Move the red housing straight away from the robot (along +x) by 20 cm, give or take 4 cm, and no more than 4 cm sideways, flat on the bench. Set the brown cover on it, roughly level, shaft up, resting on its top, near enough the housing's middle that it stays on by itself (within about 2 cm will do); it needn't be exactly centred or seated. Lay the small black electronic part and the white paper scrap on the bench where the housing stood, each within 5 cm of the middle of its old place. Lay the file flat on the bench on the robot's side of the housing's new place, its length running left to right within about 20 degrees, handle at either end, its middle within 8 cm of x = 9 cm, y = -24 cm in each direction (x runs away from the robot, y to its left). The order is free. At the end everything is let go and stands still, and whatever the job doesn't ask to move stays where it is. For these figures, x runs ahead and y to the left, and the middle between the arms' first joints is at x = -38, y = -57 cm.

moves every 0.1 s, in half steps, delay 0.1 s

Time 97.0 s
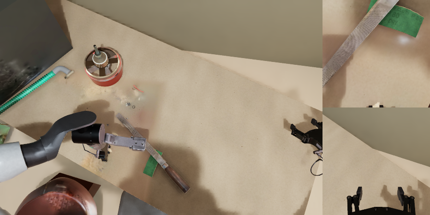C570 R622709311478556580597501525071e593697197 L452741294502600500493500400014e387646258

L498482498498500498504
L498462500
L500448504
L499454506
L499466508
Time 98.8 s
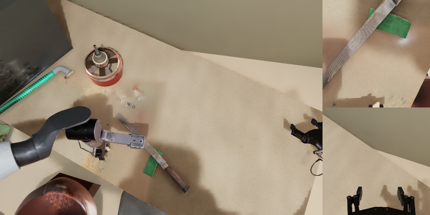C570 R622709311478556580597501525071e593697197 L452731294503600499492499400014e385642256

L474500559499516494500
L464500580499522492500
L454498601499524492500
L452500607499528490500
L459520595499522492500
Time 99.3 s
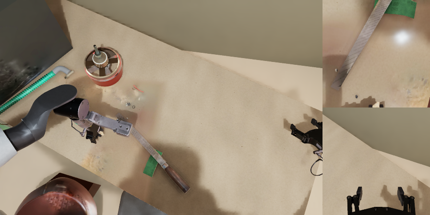C570 R622709311478556580597501525071e593697197 L445731311510599496472499404014e386640258

L467542572499516494500e532500539
L483548536500508498500e525500530
L489540515
L502524502
L502514498
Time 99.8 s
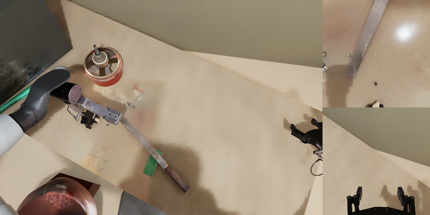C570 R622709311478556580597501525071e593697197 L439739323512599496462501407014e392641265

L502508500
L502506502
L502504500
hold
Le505492506
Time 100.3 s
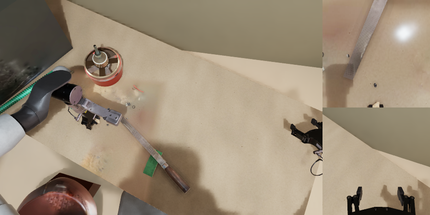C570 R622709311478556580597501525071e593697197 L439740323512599496463501407014e392641265

Le505492506
hold
hold
hold
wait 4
L500498500500502500514
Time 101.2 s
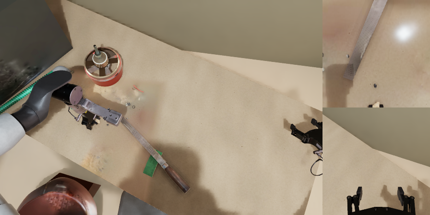C570 R622709311478556580597501525071e593697197 L439741323513599496462501407014e392640265

L500496500500502500511
L500498500500500500508
hold
L500484500
L500466500
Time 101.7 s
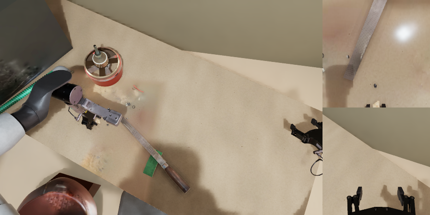C570 R622709311478556580597501525071e593697197 L440740323513599495462501408024e392640266

L525450487498506498500
L552444477498514496500
L583456462497524494508e511472513
L602470452497528494508e522472524
L605478445498532496510
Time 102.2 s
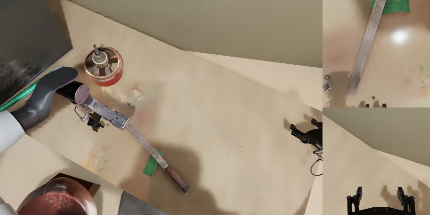C570 R622709311478556580597501525071e593697197 L452730317515598491451499413028e393636267

L607478443497532494506
L607478443497530494508
L609478445495530494506
L599490450498524496506e556480541
L590500453498516496500e558482536
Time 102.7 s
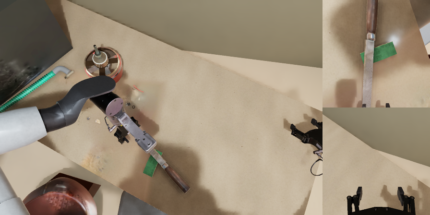C570 R622709311478556580597501525071e593697197 L478726303517597484431500428041e403634275

L557508466500508500500
L540510478
L517508488
L507502493
hold
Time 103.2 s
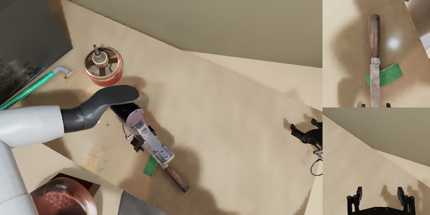C570 R622709311478556580597501525071e593697197 L490727296516597483427500432043e411632280

hold
L507506493
L515514486
L523526474
L529534467498502500500
L525540467
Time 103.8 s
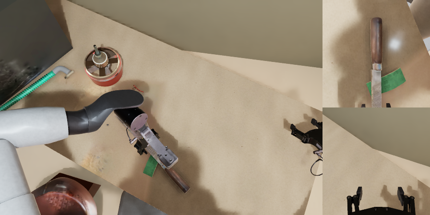C570 R622709311478556580597501525071e593697197 L494730294517597483427501431043e413634281

L518544476
L509540487
L503534492
L500520498500500500460
L498512498500500500460
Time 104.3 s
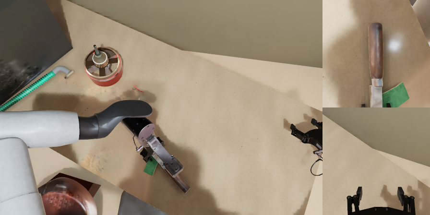C570 R622709311478556580597501525071e593697197 L497738289517597482427500432038e417639283

L498508498500500500469
L498506500500500500477
L498506500502500500477
L498506500502500500477
L498496500
